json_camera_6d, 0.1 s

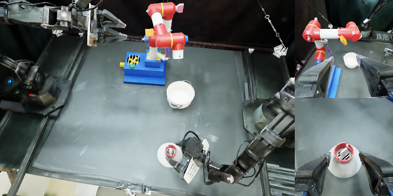R 93 194 743, -70 -14 70, 57 -70 43, 59. L -78 -212 649, 95 5 30, 13 82 -55, 48. Camera 777, -2 -54 -84
{"right": {"position": [0.093, 0.194, 0.743], "rotation": [-0.429, -0.700, -0.571, 0.572, -0.700, 0.428], "gripper": 0.059}, "left": {"position": [-0.078, -0.212, 0.649], "rotation": [0.276, -0.566, -0.777, 0.127, 0.823, -0.554], "gripper": 0.048}}

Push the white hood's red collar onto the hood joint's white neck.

{"right": {"position": [0.088, 0.195, 0.742], "rotation": [-0.422, -0.709, -0.565, 0.573, -0.692, 0.440], "gripper": 0.060}, "left": {"position": [-0.078, -0.213, 0.649], "rotation": [0.276, -0.566, -0.777, 0.128, 0.823, -0.554], "gripper": 0.048}}
